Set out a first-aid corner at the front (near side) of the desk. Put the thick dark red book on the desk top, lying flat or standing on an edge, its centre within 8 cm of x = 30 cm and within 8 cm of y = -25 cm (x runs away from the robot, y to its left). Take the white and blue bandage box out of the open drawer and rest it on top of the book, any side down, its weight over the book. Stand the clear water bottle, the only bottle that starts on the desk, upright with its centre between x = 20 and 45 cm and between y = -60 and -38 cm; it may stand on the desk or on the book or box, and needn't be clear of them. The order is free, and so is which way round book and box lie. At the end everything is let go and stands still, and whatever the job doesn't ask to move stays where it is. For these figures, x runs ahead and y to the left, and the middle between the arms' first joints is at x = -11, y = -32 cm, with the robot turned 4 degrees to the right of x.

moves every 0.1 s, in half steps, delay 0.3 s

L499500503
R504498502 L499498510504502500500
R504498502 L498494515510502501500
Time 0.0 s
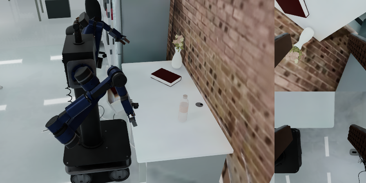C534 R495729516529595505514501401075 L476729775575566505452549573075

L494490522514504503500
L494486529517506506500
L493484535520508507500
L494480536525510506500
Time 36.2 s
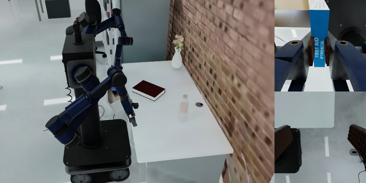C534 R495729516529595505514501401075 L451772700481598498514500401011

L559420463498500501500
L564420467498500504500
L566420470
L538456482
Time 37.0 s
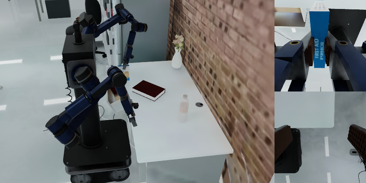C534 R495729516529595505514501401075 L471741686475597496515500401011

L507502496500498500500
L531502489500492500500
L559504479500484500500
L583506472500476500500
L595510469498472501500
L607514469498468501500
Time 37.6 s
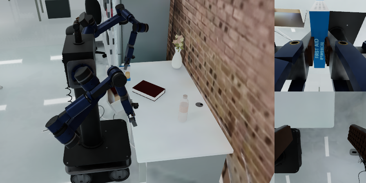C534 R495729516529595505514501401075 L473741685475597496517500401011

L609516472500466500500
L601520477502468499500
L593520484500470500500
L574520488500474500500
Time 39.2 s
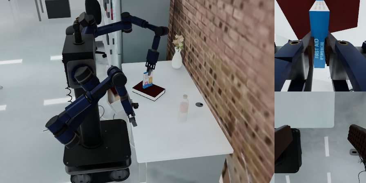C534 R495729516529595505514501401075 L518748675479597484561500421011

L500504500
L500504500
L500506500
L500506500
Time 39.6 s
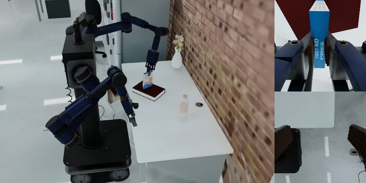C534 R495729516529595505514501401075 L518749675479597484561500421011

L500504500
L500504500
L500506500
L500506500
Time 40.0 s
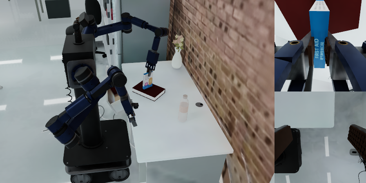C534 R495729516529595505514501401075 L518750675479597484561500421011

L500504500
L500504500
L500506500
L500506500
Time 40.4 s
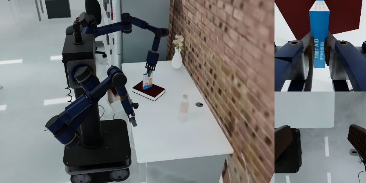C534 R495729516529595505514501401075 L518751675479597484562500421011

L500504500
L500504500
L500506500
L499506498
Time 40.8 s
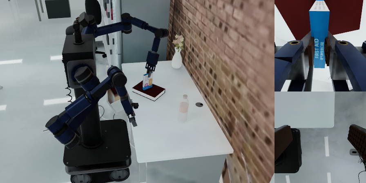C534 R495729516529595505514501401075 L518752675479597484561500421011

L499506498
L500500500
L500500500
L500500500
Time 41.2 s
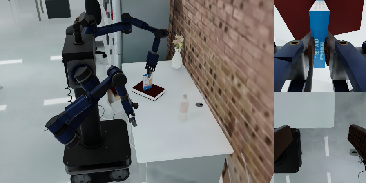C534 R495729516529595505514501401075 L518753675479597485562500421011

L500498500
L500496500
hold
L500500500500500500534
L500500500500500500534
L500500500500500500524
L500500500500500500506
hold
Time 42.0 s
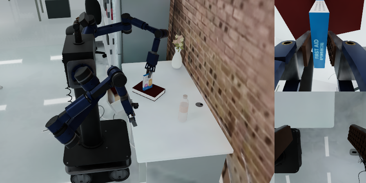C534 R495729516529595505514501401075 L518753675479597485561500421029

hold
hold
L500480500500500500511
L500460500500500500511
L502438499500500500518
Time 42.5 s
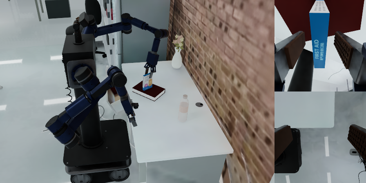C534 R495729516529595505514501401075 L518753675479597485561500421044

L502424499500500500512
L502418499499500498518
L502418499499498498512
L503454501500498500508
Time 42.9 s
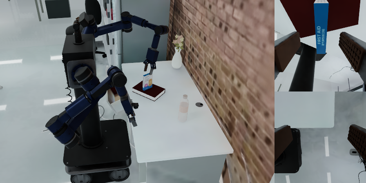C534 R495729516529595505514501401075 L517743675479597485560501420059

L503488501
L502500499
hold
hold
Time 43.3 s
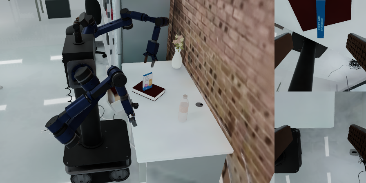C534 R495729516529595505514501401075 L518730675479597485561501421073

hold
R507494496502504499500
R525480483509514492500
R548460467520526486500
R562444452529536483500
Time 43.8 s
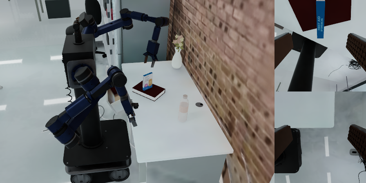C534 R496729516529595505513501401075 L518730675479597485561501421073

R569432436540544481500
R571428423551552479500
R567436416560554480500
R559450411572552485500
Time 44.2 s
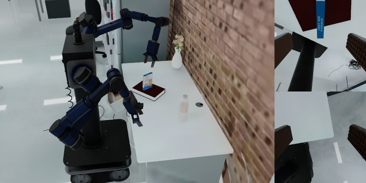C534 R505721509539591511497514401075 L518730675479597485561501421073

R553470417582548489500
R547496430586542496500
R553516452592532499500
R555530479594522502500
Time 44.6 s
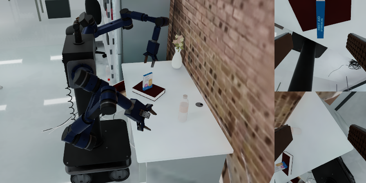C534 R520708489560573532461562432075 L518730675479597485561501421073

R557542506591512509500
R560544530585502510500
R560538550578494510500
R555530561567490511500
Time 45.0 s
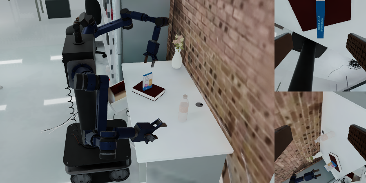C534 R531712480570542558450587497075 L518730675479597485561501421073

R546518561552488509500
R533514552536488506500
R518506531521494504500
R507500512508498502500
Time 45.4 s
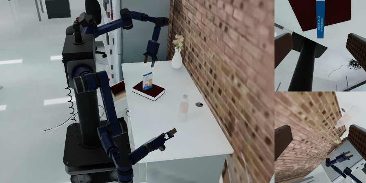C534 R542720490565512575442571539075 L518730675479597485561501421073

hold
hold
hold
hold
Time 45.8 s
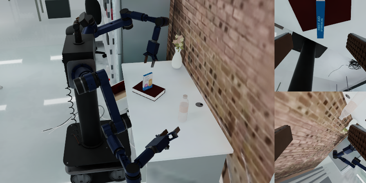C534 R546722496561503579438564546075 L518730675479597485561501421073

R507506500503500501500
R524520502506500506500
R546540510511498514500
R565558524517496520500
R578570542520494525500
R583580569523488531500
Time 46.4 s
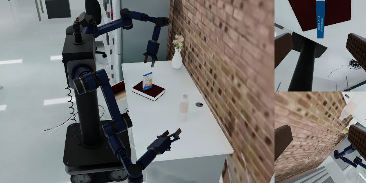C534 R549726497561503579435559548075 L518730675479597485561501421073

R581580596522482533500
R574576624518476534500
R559566646516470530500
R543550665513466530500
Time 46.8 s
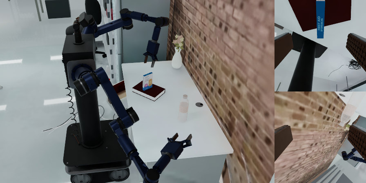C534 R566743508555503584421536550075 L518730675479597485561501421073

R521534672508464525500
R500520665504464519500
R487508647502464515500
R482500618500470512500
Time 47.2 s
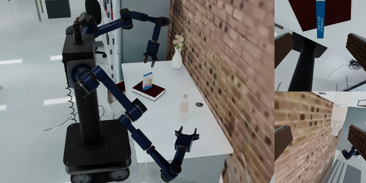C534 R577757541533505594406511533075 L518730675479597485561501421073

R479494587499478505500
R487494549499488503500
R495496519
R500498504
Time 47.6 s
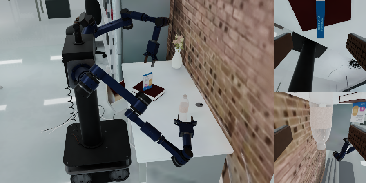C534 R574759569509506599400500509075 L518730675479597485561501421073

hold
hold
hold
hold
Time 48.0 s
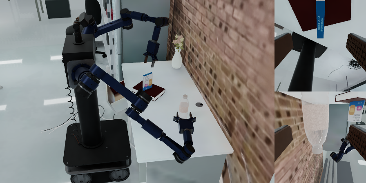C534 R573758574505506600400499506075 L518730675479597485561501421073

R505502509
R511502522
R510500524499502498500
R512500523
R509502523
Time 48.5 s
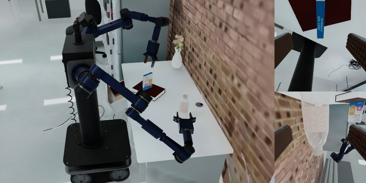C534 R573759575506507600400498506075 L518730675479597485561501421073

R503500521
R503502524
R500502528
R501500525
